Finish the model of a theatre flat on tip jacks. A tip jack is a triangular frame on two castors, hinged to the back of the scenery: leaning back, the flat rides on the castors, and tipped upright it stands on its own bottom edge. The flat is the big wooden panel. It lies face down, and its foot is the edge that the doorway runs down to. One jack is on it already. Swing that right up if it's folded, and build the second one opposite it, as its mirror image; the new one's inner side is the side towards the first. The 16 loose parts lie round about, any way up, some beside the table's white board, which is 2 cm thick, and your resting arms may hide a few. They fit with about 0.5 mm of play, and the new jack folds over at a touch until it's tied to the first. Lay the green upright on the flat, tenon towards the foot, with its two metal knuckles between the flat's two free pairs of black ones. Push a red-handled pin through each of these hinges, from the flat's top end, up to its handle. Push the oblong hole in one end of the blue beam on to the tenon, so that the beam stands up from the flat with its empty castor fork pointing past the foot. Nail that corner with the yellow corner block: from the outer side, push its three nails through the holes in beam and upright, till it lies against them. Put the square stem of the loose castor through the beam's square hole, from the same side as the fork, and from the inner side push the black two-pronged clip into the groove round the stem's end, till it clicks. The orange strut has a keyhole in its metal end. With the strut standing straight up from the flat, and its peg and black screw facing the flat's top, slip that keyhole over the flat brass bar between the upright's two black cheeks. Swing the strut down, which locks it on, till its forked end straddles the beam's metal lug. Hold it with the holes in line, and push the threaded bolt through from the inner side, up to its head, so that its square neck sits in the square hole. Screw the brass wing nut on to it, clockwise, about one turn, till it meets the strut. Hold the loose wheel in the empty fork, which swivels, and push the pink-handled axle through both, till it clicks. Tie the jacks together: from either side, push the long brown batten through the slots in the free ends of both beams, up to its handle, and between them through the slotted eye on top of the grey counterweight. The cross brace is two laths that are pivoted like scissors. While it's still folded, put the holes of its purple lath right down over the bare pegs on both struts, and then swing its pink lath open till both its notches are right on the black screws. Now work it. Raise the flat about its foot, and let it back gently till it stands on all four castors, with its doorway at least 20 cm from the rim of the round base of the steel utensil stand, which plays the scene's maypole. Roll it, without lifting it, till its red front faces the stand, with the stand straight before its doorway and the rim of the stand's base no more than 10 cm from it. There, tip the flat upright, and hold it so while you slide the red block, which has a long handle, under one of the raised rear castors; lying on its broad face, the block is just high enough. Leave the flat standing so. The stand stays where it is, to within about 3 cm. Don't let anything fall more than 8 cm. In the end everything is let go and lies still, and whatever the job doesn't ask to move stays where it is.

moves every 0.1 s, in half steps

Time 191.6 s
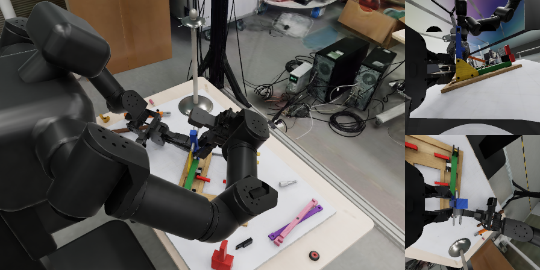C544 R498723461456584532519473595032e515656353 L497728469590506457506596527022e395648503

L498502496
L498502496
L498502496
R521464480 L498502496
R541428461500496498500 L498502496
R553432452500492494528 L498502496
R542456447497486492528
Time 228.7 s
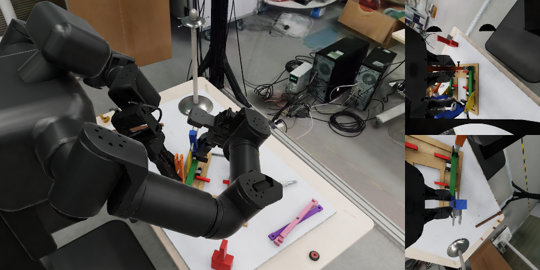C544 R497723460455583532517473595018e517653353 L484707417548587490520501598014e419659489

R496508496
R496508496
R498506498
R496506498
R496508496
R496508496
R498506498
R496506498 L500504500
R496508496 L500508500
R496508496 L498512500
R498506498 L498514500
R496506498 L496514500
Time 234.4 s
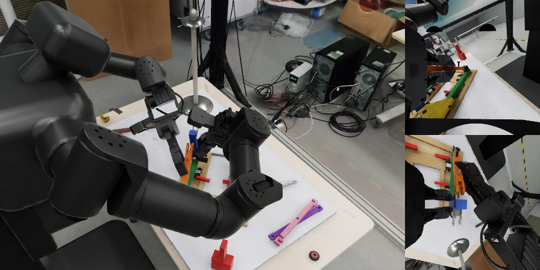C544 R497723461455583532517473595018e517653353 L487720431535557426514575565014e398653500

R498506496
R496508496
R496508496
R496506496
R498506496
R496508496
R496508496
R498506496
R498508496
R496508496
R496506496
R498508496 L500502504496502502490
R496508496 L502506504490504503490
R496506496 L502508506488502503490
R498506496 L500508506488500503490
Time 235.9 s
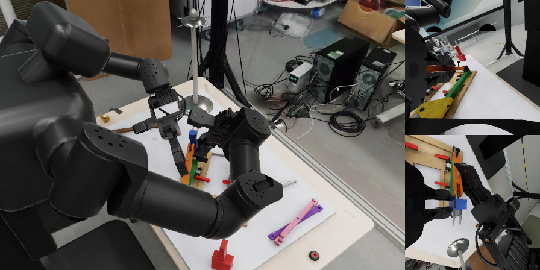C544 R497723461455583532517473595018e517653353 L487721432533553422515579560014e401654499

R496508496 L500508506490500503490
R496508496 L500508506488498505490
R498506496 L500508506488498505490
R498506496 L500510506488500503490
R496506496 L500508506494500502490
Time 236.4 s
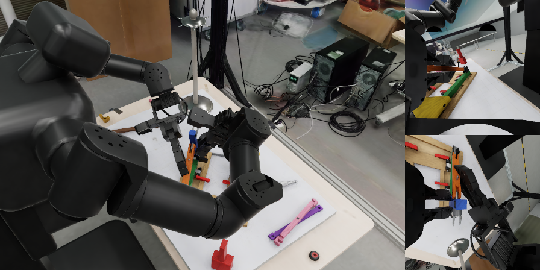C544 R497723461455583532517473595018e517653353 L488722433532545416513585551015e403655498

R496506496 L500508506
R496506496 L500506504
R498506496 L500506504
R498506496 L498504504
R498506496 L498504504
R498506496 L500504504
R498506496 L500504504
R498506496 L498504504
R498506498 L498504504
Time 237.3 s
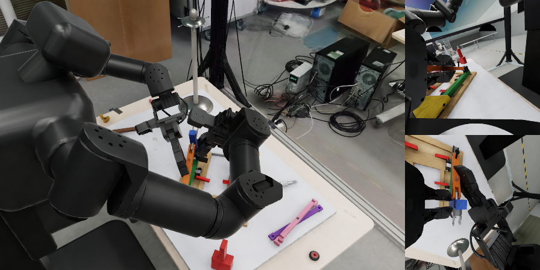C544 R497723461455583532517473595018e517653353 L488722433531545416513585551014e403655498

R498506498 L500504504
R498506498 L500504504
R498506498 L498504504
R498506498 L498506504498498500490
R498506498 L500506504
R498506496498500500515 L500506504
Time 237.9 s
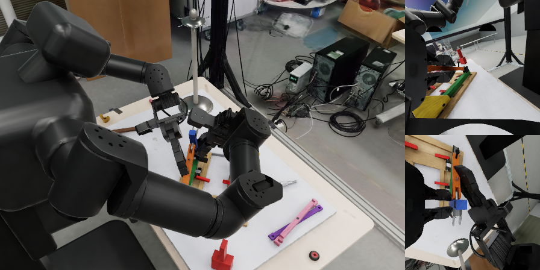C544 R497723461455583532517473595018e517653353 L488722433532544416513586550015e403655498

R498506496498500500515 L500506504
R498504498498500500513 L500506504
R500500502500502500505
hold
R500496502
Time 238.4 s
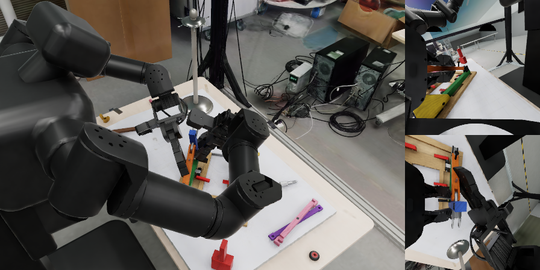C544 R496724460455584532517474595031e516654353 L488723433532544416512586550014e403655498

R502496502
R502496502
R500496502
R500496502
R502496502
R502498502
R502498502
R502496502
R502496502
R502498502
R502496502
R502496502
R502496502
R500496504
R500496504
R500496502
R521458488500500498500
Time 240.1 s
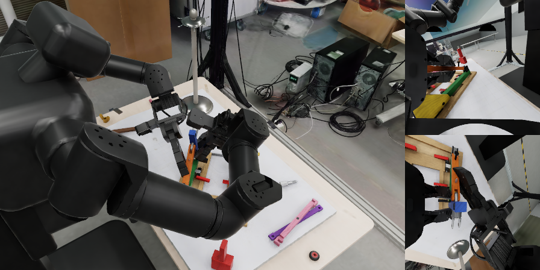C544 R496723459455584531517474595031e517652353 L488723433532544416512586550014e403655498

R544418475
R561392479499496492536
R559388487499494486536
R554382496501494482527
R558384496501494482510
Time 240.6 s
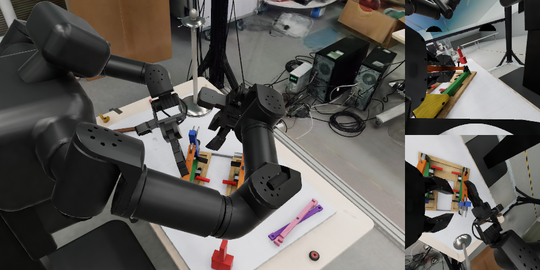C544 R509700453462589526510476597066e524642348 L488723433532544416512586550014e403655498

R562414493500492480500e516462505
R569442491498492478500e513466507
R563462489496492480500
R569480489496492478500
R571504485494492476500
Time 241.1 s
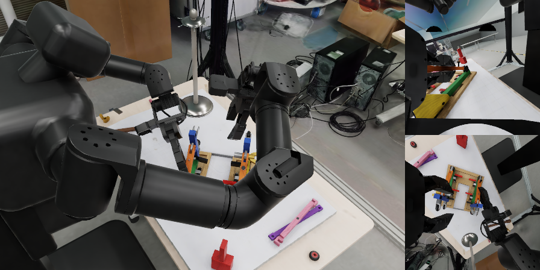C544 R523689450476595521499478598067e527635350 L488723433532544416512586550014e403655498

R569512481494492476500
R569510481494490478500
R573512480494490476500e508468505
R571512483494492476500e508466505
R571512481492492477500
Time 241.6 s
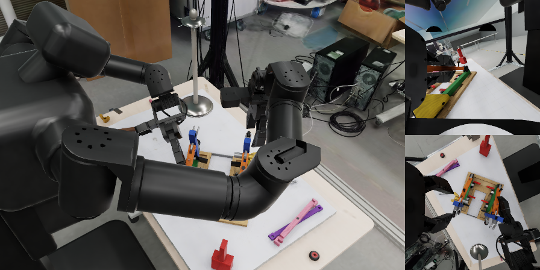C544 R542693444497599514485486598067e529629351 L488723433532544416512586550014e403655498

R573516480492492477500
R569518483494490476500
R553536486497492482500
R541552489497494486500
R533564487495496488500
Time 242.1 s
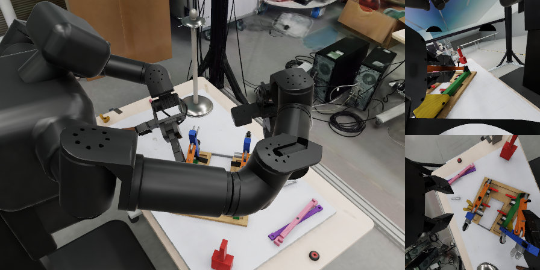C544 R557701441512599511477492597067e529627352 L488723433532544416512586550014e403655498

R519542493496498494500
R515544493498498496500
R524556496499496492500
R523566488495496492500
R512546493496498494500
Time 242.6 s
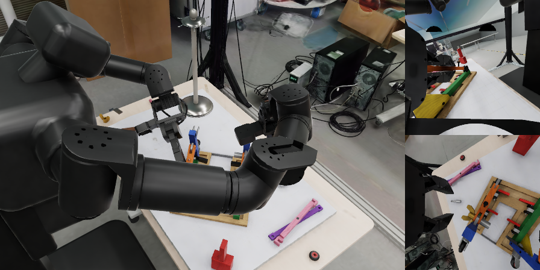C544 R563715438520598509473497596067e527631355 L488723433532544416512586550014e403655498

R512536495498498496500
R512536497500498496500
R512534493498498496500
R508528497
R508522499498500498500
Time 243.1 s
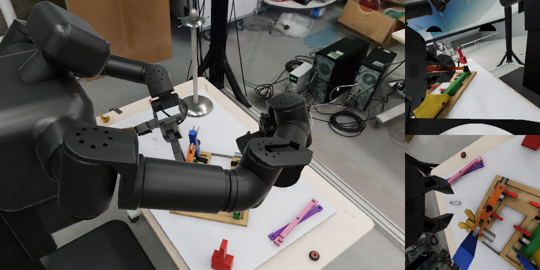C544 R566723438522597508471499596067e526633358 L488723433532544416512586550014e403655498

R506518498498500496500
R504516500
R502514500
R504512500
R504512498500498498500
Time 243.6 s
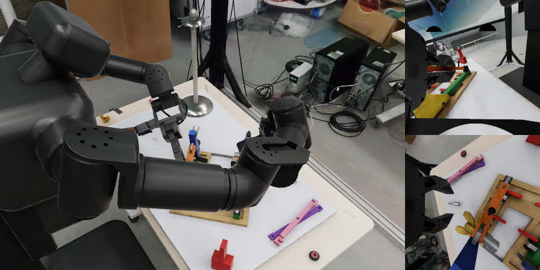C544 R567727437524597508471500596067e525634359 L488723433532544416512586550014e403655498

R504512498
R500508500
hold
hold
hold
hold
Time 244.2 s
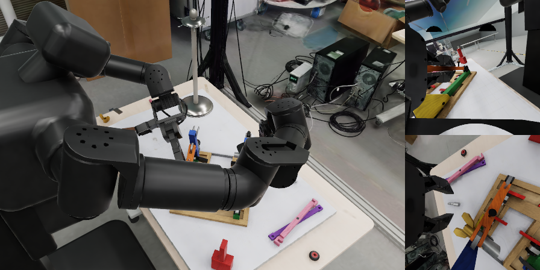C544 R568728437525597508471500596067e525635360 L488723433532544416512586550014e403655498

R502524502500502500485
R504542504500504500485
R502548502498506500488
R502536502498504500495
R502528500
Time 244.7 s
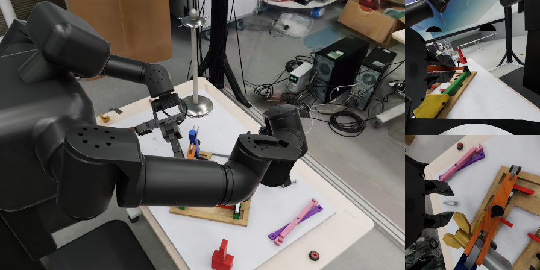C544 R569736438525597507473500596052e522638365 L488723433532544416512586550014e403655498

R502522500
R502520500
R502514500
R502512498
R502512500
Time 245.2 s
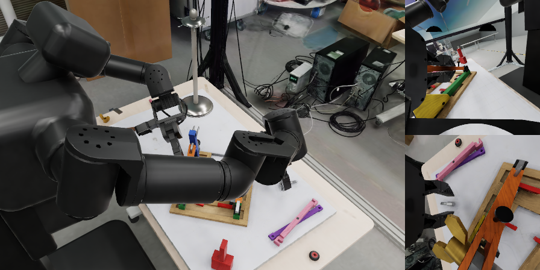C544 R569740438525597507473500596052e520639368 L488723433532544416512586550014e403655498

R500514500
R500514500
R500510498
R500504498500502500460
R500502500500502500460
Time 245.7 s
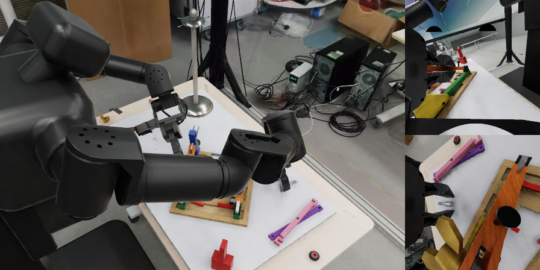C544 R569743438525597506474500596043e519639370 L488723433532544416512586550014e403655498

R500500500500500500460
R500500502500500500475
R500500502500500500482
R500500502500500500482
R500500500500500500482
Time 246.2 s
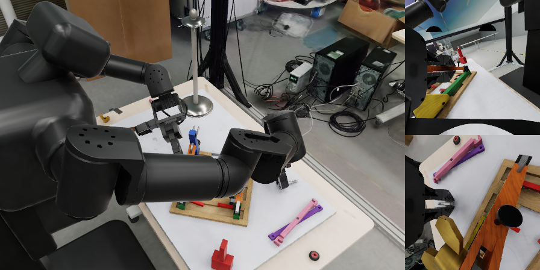C544 R569743438525597506474501597018e519639370 L488723433532544416512586550014e403655498

hold
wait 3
R496454500500496500490
R494408500502494498490
R495386512506482494490
R485390517505468492490
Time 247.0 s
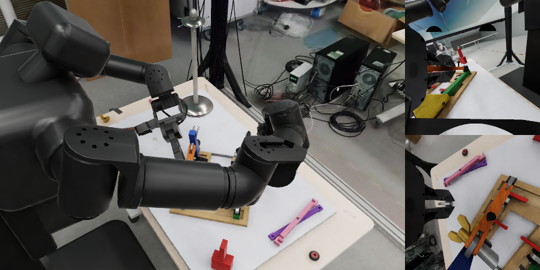C544 R567728437527596508464502593018e525634360 L488723433532544416512586550014e403655498

R479398516503462490490
R483398513503464488490
R481402513505464488490
R481404513505464488490
R481418513503464488490
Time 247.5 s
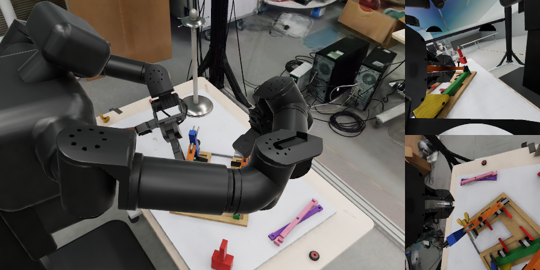C544 R561706438531593518436507576018e530624350 L488723433532544416512586550014e403655498

R481430515503464490490
R479446512503464490490e505484486
R481454509503464488490e503490486
R475468512503464490490
R477474512503464490490
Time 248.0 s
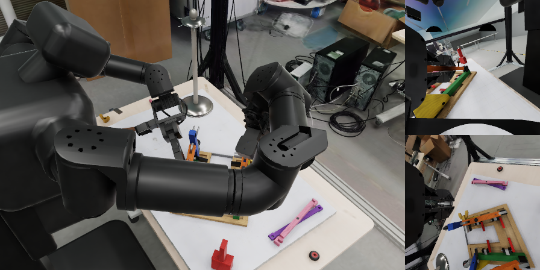C544 R554697440532590529415514550018e531620347 L488723433532544416512586550014e403655498

R479474512503464490490
R479474510503464488490
R479474510503464488490
R477474510503464490490
R477474512503464490490
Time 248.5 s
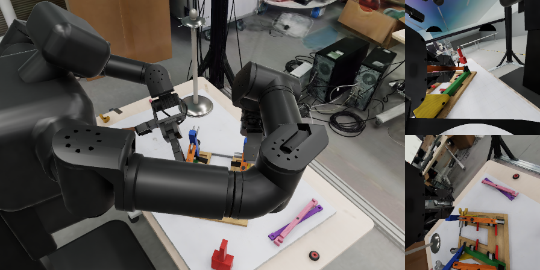C544 R548694441528587540404522520018e532617343 L488723433532544416512586550014e403655498

R477474510503464488490
R477476508501464488490
R476480506501464488490
R476482504501464488490
R476484504501464490490
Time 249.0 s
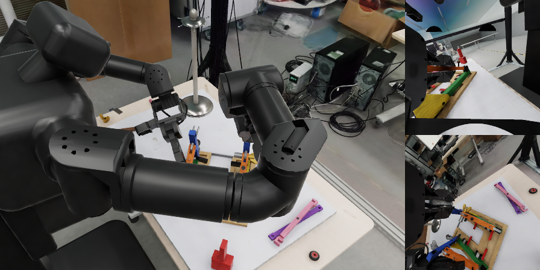C544 R542690443522584549405530491018e532614340 L488723433532544416512586550014e403655498

R476484504501464488490
R476484502499466488490
R474484504499464488490
R478484506501464488490
R478488502501464490490
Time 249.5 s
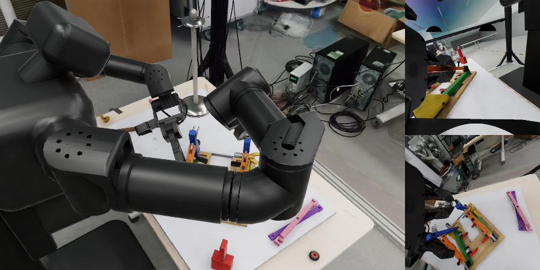C544 R535687444512582556419540458018e532608335 L488723433532544416512586550014e403655498

R478488500501464490490
R478496500501466488490
R476504502499466488490
R474518502499464488490
R478526502501464488490
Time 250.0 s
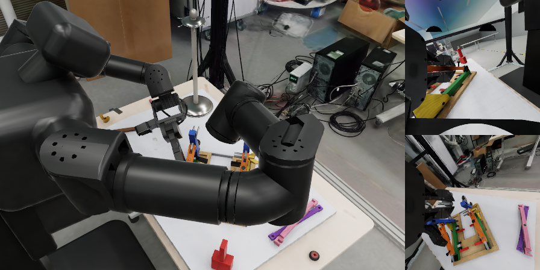C544 R529687446502581559439548437018e531605331 L488723433532544416512586550014e403655498

R478544498499464490490
R480554500499466490490
R480562500497466490490
R474566500497466490490
R488542499500480494490e501512514
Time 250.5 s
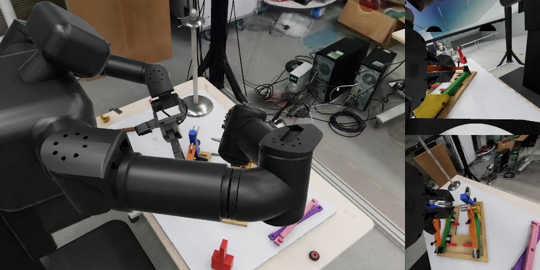C544 R522700446491581557468552421018e532608333 L488723433532544416512586550014e403655498

R488536499500484496490
R486534503500482494490
R482538501498482496490
R488526503500488496490
R490518503e500478528
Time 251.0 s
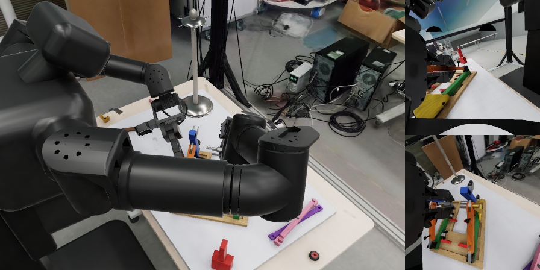C544 R518708446486582555482553417018e532611337 L488723433532544416512586550014e403655498

R484512503e500470530
R488504503498496498490
R488502505
R490504505
R490504505e498482520
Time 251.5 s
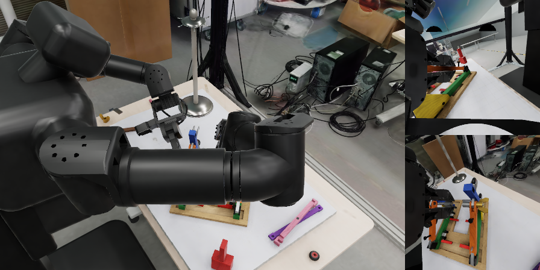C544 R515711447486582555483553417018e532607342 L488723433532544416512586550014e403655498

R486506503e498480522
R490502503
R496500502
hold
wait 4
R496498504
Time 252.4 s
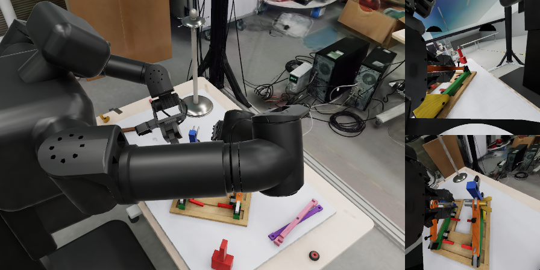C544 R513711447486582555483552417018e532605345 L488723433532544416512586550014e403655498

R492498507502500498490
R486496507
R486496507e497486516
R492496507e497486514
hold
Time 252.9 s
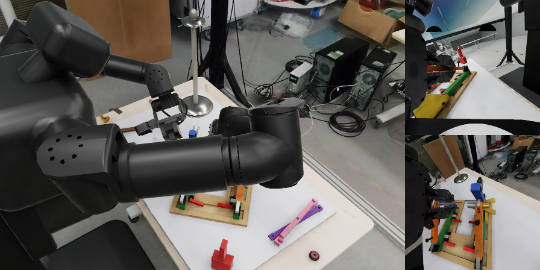C544 R511711449486582556484553417018e531603347 L488723433532544416512586550014e403655498

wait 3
R498500500
R498502500
R496502500
R492502501
R490502499
R490502499
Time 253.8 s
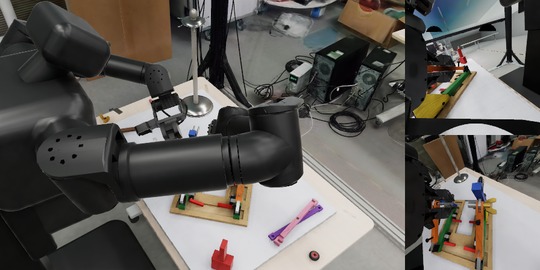C544 R510711449486582555484553417018e531603348 L488723433532544416512586550014e403655498

R490502501e497490512
R490502501e497488514
R492500501
R494500502
R492500503
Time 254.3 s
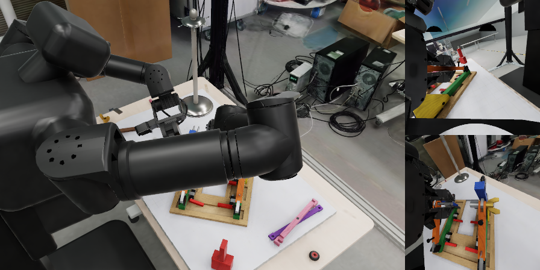C544 R508711449486582555484553417018e531601350 L488723433532544416512586550014e403655498

R492498503
R490496503
R490496503
R488496503
R486496503
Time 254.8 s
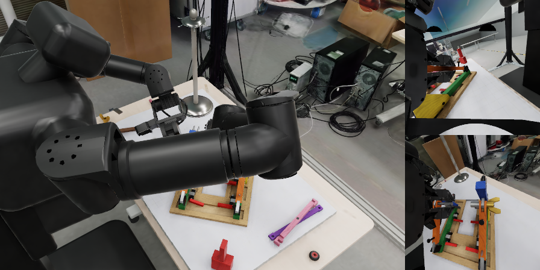C544 R508711449487582555483553417018e531601350 L488723433532544416512586550014e403655498

R486498503
R486498503
R486500503
R484500505
R482498505
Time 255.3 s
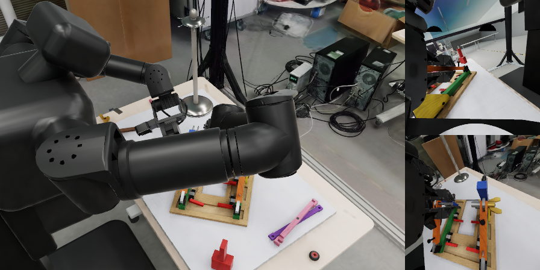C544 R508712449488582555483553417018e531601351 L488723433532544416512586550014e403655498

R480496506
R480496504
R480496504
R480498506
R480498506
R480496504
R482496503
R482498503
R482498503
R482496503
R482496503
R482498503
R482498503
R482496503
R484498503
R486498503
R488498503
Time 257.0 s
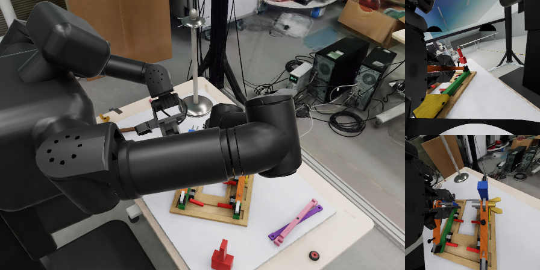C544 R507712449488583555483553417018e531601351 L487723433532544416512586550014e403655498

R490498501502500502490
R492498501
R494498500
R496498500
R500500500
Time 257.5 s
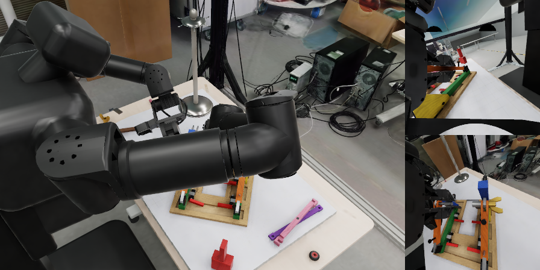C544 R507711449488582556483554417018e531601350 L487723433532544416512586550014e403655498

R502500500
R502500498
R502500500502500500490
R502500502504500500490
R500500502
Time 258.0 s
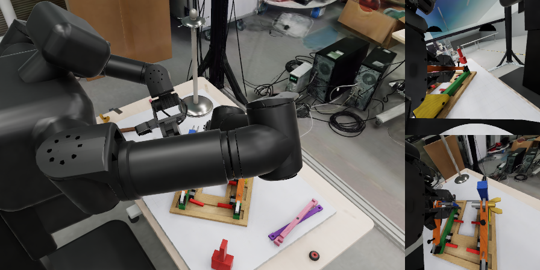C544 R507711449487581557483555418018e531602350 L488723433532544416512586550014e403655498

R498500502
R498498502496500500490
R496496502494500502490
R496494502494500502490
R496494500
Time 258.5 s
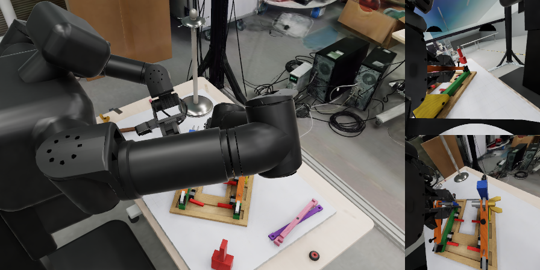C544 R507711449487583554482552416018e531601351 L488723433532544416512586550014e403655498

R494496500
R494498500504498500490e500496502
R494498502
R494498502
R494498502
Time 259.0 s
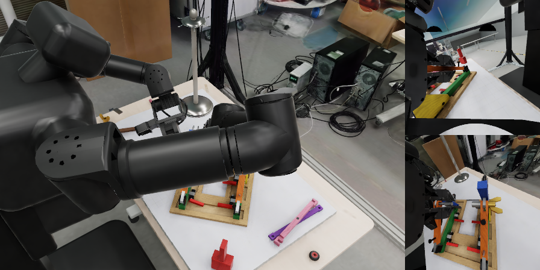C544 R507711449487582555483553417018e530600351 L488723433532544416512586550014e403655498

R496498502
R496498502
R496498502
R496498502
R496498502
R496498502
R496498502
R496498502
R496498502
R496498502
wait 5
R500498502
R502496502
R498498500
R496498500
R494498500
R492500501
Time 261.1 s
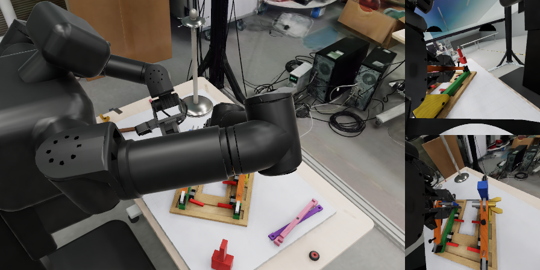C544 R507711449487582555483553417018e530600351 L488723433532544416512586550014e403655498

R490500503
R488500505
R486500505
R486498505
R484498503
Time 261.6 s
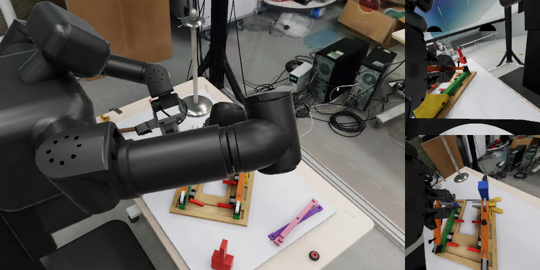C544 R507712449488583555483552417018e530600352 L487723433532544416512586550014e403655498

R482496503
R480496504
R478496504
R476498504
R476498504
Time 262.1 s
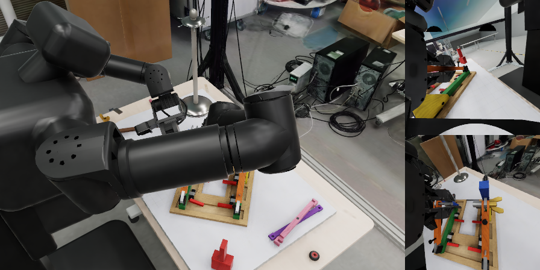C544 R507711449489583555482553417018e530600352 L487723433532544416512586550014e403655498

R474498504
R472498504
R470498506
R468498506
R470498506502496504490
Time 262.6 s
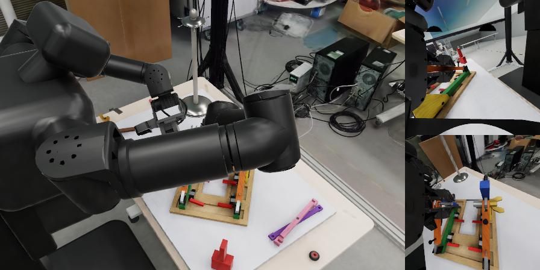C544 R506712450490583555482553417018e530600353 L487723433532544416512586550014e403655498

R470496504502496504490
R470496504502496504490
R470496504502494504490
R472496504502494504490
R472496504502494504490
R472496504502494504490
R472496504502494504490
R472496504502494504490
R472496504502494504490
R472496504502496504490
R472496504502496504490
